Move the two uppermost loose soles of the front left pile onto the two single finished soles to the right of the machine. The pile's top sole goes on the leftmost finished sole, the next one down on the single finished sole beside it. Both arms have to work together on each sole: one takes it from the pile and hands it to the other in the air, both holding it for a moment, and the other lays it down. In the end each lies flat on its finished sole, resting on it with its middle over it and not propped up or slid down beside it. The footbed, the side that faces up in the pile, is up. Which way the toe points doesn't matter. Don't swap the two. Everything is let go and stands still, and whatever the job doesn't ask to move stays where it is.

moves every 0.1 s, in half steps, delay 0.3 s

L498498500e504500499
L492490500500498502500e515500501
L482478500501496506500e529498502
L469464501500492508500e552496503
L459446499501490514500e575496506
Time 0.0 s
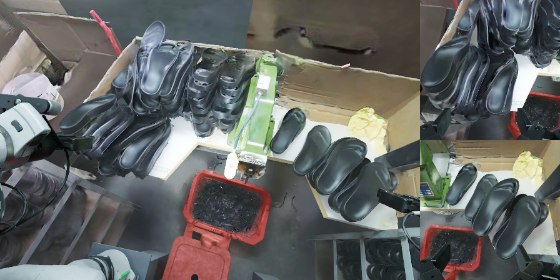C566 R613641274508588546598503478089e570592130 L412639314510587548599498484089e407592162

L452432498500486516500e595494512
L452424496498486519500e613492522
L454418494494484520500e626490533
L457416493493484522500e636490548
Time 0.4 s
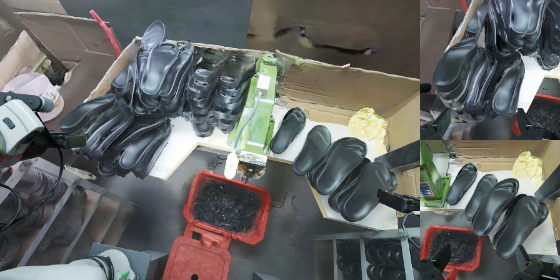C566 R613641274508588546598503478089e570592130 L407635314504587550599502489089e412592162

L462414496489484523500e643488564
L471418500487484523500e645486582
L479424509482486522500e646486603
L487434517478486521500e640486620
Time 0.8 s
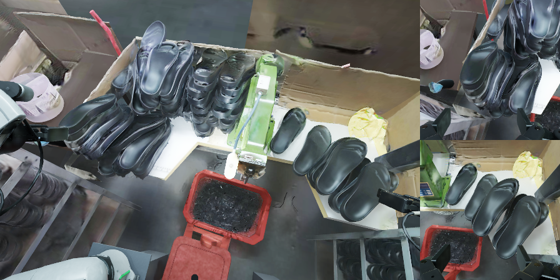C566 R613641274508588546598503478089e570592130 L399624313490587549599513498089e429592166

L494446526474488520500e632486641
L500460537469490517500e621488657
L504476546464492514500e606490671
L504492556461494509500e588492683
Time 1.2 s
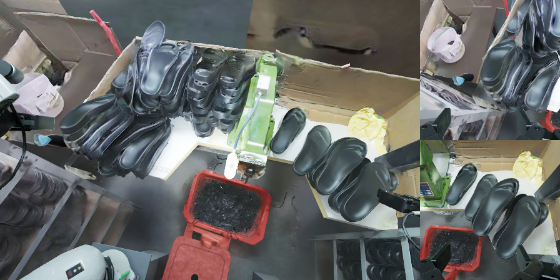C566 R613641274508588546598503478089e570592130 L396615312476587542597524504089e448592175

L505508567458496505500e569494691
L502524573457496499500e548498698
L497538579456498494500e528500699
L493550579456500487500e507502697
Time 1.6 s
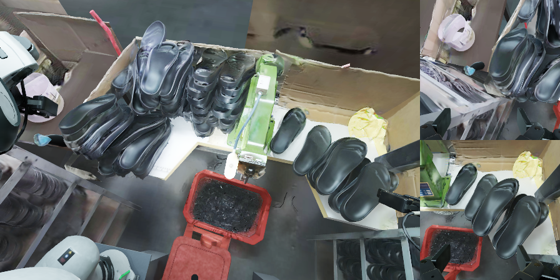C566 R613641274508588546598503478089e570592130 L395611317465590526594534506089e466592197

L487560579457502483500e487502691
L484566575458504479500e469504681
L481570572461504474500e452504671
L482572566462506469500e439502657
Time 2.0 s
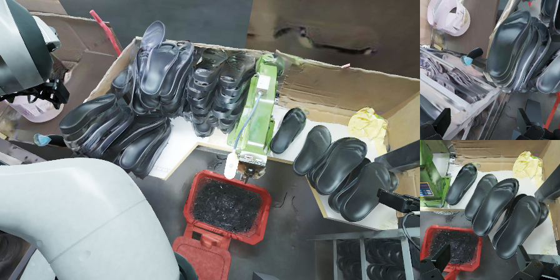C566 R613641274508588546598503478089e570592130 L393620328465594502594535500089e473594228

L481570562465506465500e428502645
L482564555471506463500e420500629
L484556549475506462500e419500612
L487548542480508464500e419498594
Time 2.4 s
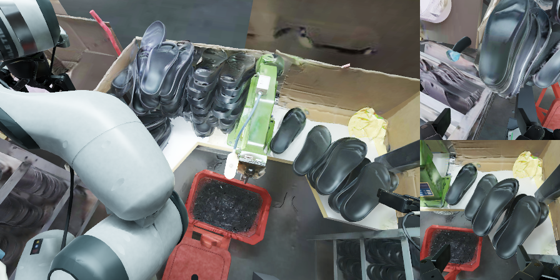C566 R613641274508588546598503478089e570592130 L390631336474595485597526495089e470596250

L492540537484508465500e421496579
L497532531487506468500e428494563
L500522527490506472500e435492549
L505512523492506475500e447492536
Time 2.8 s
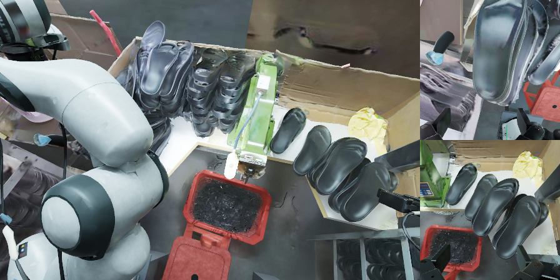C566 R613641274508588546598503478089e570592130 L384644342490595470599507492089e459598269

L508504519498506480500e458490524
L512496516499504486500e472488512
L515492513500504490500
L517492511500504490500
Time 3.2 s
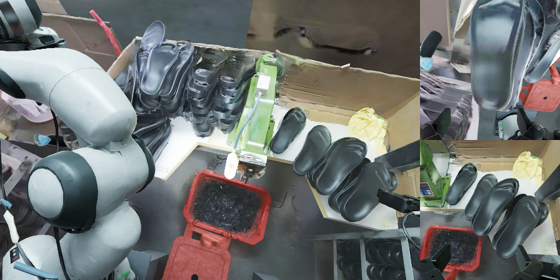C566 R613641274508588546598503478089e570592130 L382649344500593464599496490089e452599277

L514492509500504492500
L512494510500502492500
L508494508503502493500
L505496505501500494500
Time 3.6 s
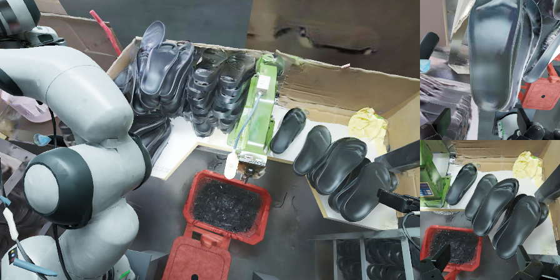C566 R613641274508588546598503478089e570592130 L382649345502593464599494490089e450599278

L503498503
hold
hold
hold
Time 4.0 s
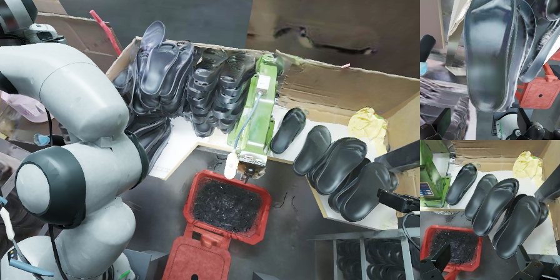C566 R613641274508588546598503478089e570592130 L383649346505593464599491489089e449597278

hold
hold
hold
hold
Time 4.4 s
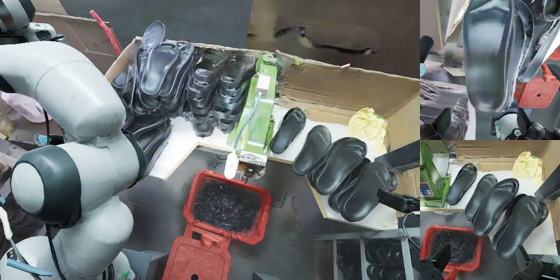C566 R613641274508588546598503478089e570592130 L383648346506593464599489488089e448597278

L500514492500500502500
L501526485498502502500
L501548477
L502566471
L497576468499504506500
L493576471502504508500
L490562475502504508500
L489552478503504505500
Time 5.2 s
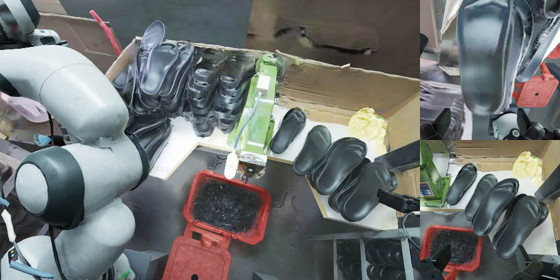C566 R613641274508588546598503478089e570592130 L385652344507592463599488489089e449597278

L487544480503506505500
L486538483505506505500
L486534485505506505500
L487532487503506505500
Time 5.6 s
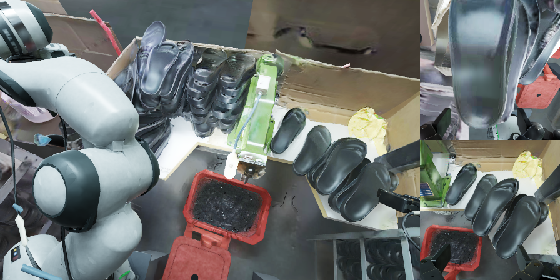C566 R613641274508588546598503478089e570592130 L386660341507592461599488490089e454600276

L487530489503504505500
L488526490504504507500
L486526491504506507500
L487528489504506507500
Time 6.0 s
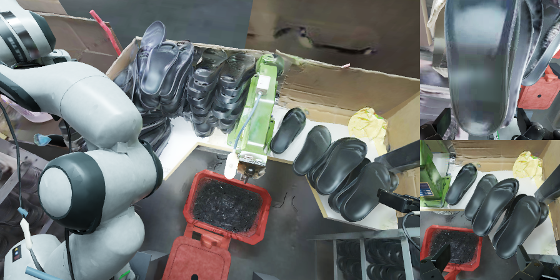C566 R613641274508588546598503478089e570592130 L386665339507592462599488490089e455601275

L488526490504506507500
L486520491503506505500
L486516493503506505500
L485512495503506505500
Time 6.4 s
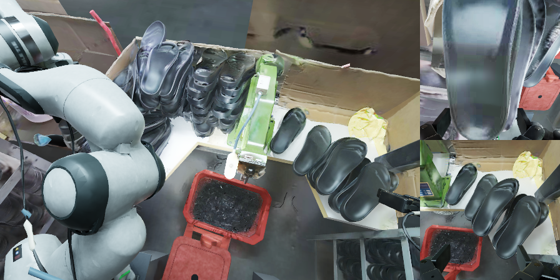C566 R613641274508588546598503478089e570592130 L386667339507592462599488490089e456601275

L485512495503504505500
L485512495504504507500
L488510494503504505500
L493506495503504503460
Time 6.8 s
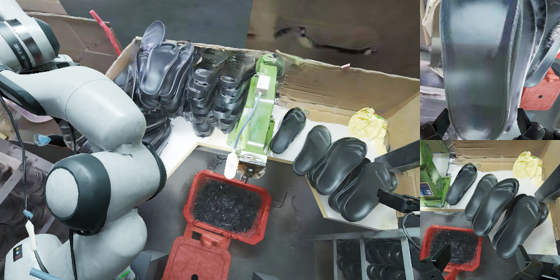C566 R613641274508588546598503478089e570592130 L386668338507592462599488490089e457602275

L495500497503502503460
L498496498500500502460
L498494498500500502460
L498496500500500500460
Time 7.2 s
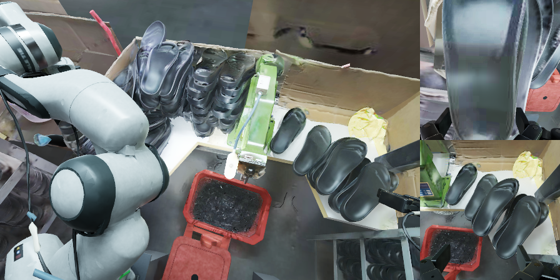C566 R613641274508588546598503478089e570592130 L385670338505593463599490487086e458603275

L498496500500500500460
L500496500500500500460
hold
hold
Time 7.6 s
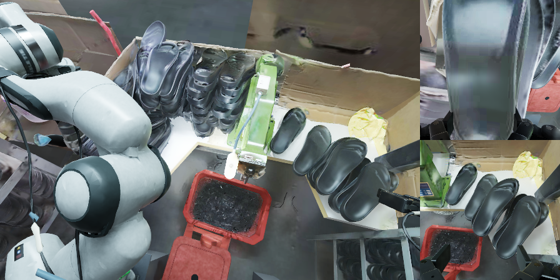C566 R613641274508588546598503478089e570592130 L384670337503593463599491487073e459604274

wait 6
R491500498497504503500 L509476502500502498490
R485498495495510505500 L517452502502506500490
R475498491490516508500 L528426504504508499490
R467496489488520511500 L535408502504510499490
R469492490488518511500 L535412500504510499490
R472490492488520511500 L539414500506514501490
R472488492486520511500 L543414499510516500490
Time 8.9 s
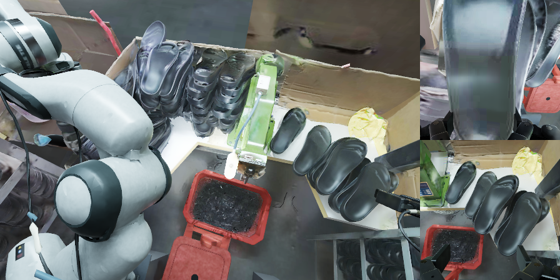C566 R611642273508589544596504474089e570592130 L386664339502594466598493484073e460603272

R472490492487522513500 L547414498515516501490
R467490491485524514500 L559426481516524498490
R463490490483526514500 L568440466518530496490
R470490492484522512500 L557464461513526495490
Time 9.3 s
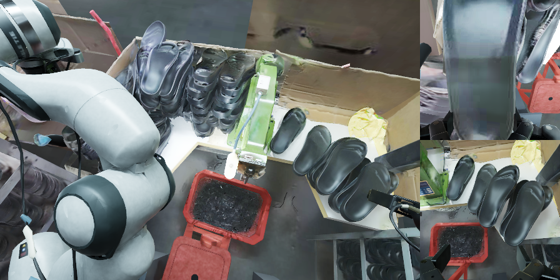C566 R606641272508592539594507465089e569592131 L392651341497596472597496477073e464600266

R468488495485524514500 L557484450513528495490
R466488493483526514500 L553498445514532497490
R472490494485522514500 L539506452512528497490
R468490495485524514500 L542510448512530499490
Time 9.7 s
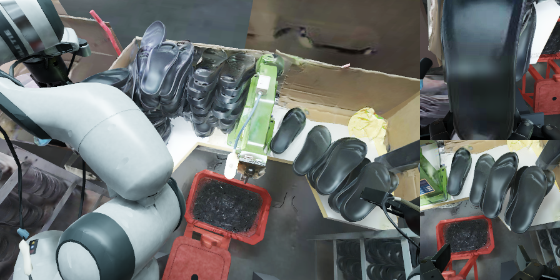C566 R601641270506594533590509457089e568591132 L401641338495598482594498465073e469598256

R466490493483526514500 L545514443514532499490
R468490495484522512500 L536516451513528501490
R464488494483524514500 L541518446514532499490
R459488493483526514500 L547520442516536498490
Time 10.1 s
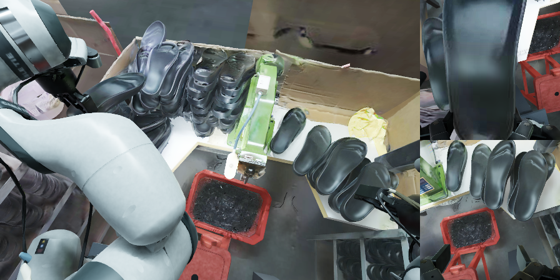C566 R596641269504596527584512447089e566589134 L411640332496599488587498450073e474597242

R466488495485522514500 L535518453514528497490
R462488496485524514500 L535520447514530497490
R457488493481526517500 L534520441515536495490
R466488495484522512500 L523520456512528497490
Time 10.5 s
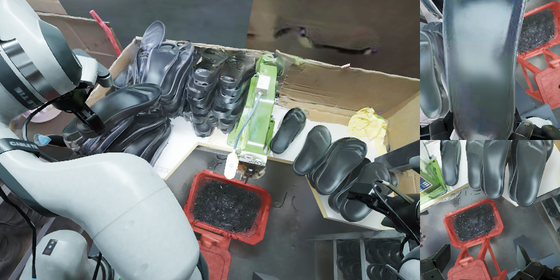C566 R590640267500598520576513436089e565586137 L420640322497600495575499434073e478601227

R462486496485524514500 L523520448511530495490
R456486495483526514500 L526522441511536493490
R445486492480530519500 L527524428510542492490
R441486493480532519500 L529526420510546492490
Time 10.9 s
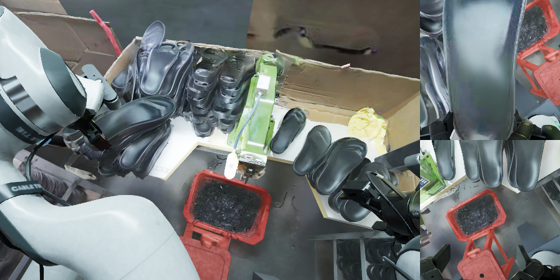C566 R585640266496599514568513428089e564584139 L426642314499600501562501422073e480605213

R439486493480532519500 L526528414508548490490
R437486494480532519500 L523530409506548490490
R439484493480532519500 L529530408504546491490
R439484495480530519500 L534532406502544491490
